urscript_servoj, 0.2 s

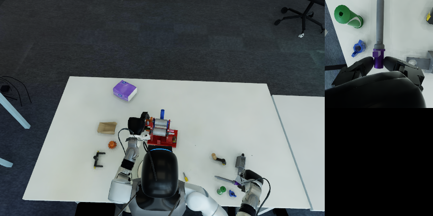R joints 50 -57 -43 -3 -11 -3 21, 96 -403 44, -10 26 -96, 95 -28 -17, 16, tips -13 73 128, -14 98 125, -50 43 60. L joints -27 10 -11 -3 64 14 9, 389 70 132, 66 -43 -62, 64 -12 76, 18, tips 5 69 123, 8 94 129, 45 40 55. Camera -152 3 1053, 56 -1 -83, 2 -100 3
servoj([0.8803, -0.9976, -0.7450, -0.0496, -0.2000, -0.0543, 0.3665]) # right
rq_move(211) # right
set_thumb([-0.013, 0.073, 0.128]) # right
set_index([-0.014, 0.098, 0.125]) # right
set_middle([-0.050, 0.043, 0.060]) # right
servoj([-0.4653, 0.1779, -0.1955, -0.0605, 1.1142, 0.2370, 0.1618]) # left
rq_move(207) # left
set_thumb([0.005, 0.069, 0.123]) # left
set_index([0.008, 0.094, 0.129]) # left
set_middle([0.045, 0.040, 0.055]) # left

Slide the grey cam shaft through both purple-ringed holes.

servoj([0.9310, -1.0095, -0.8649, -0.1056, -0.1376, -0.0370, 0.4422]) # right
rq_move(255) # right
rq_move(255) # left
